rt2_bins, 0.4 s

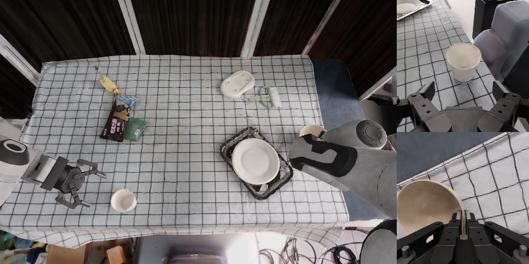R 529 -426 58, 20 -6 -98, -94 29 -21, 5. L 348 312 104, -22 -73 -64, -96 29 0, 85. Camera 236 -17 873, 40 1 -92, 4 -100 0

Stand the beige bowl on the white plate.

0 123 137 153 128 128 132 255 129 128 128 126 128 128 0
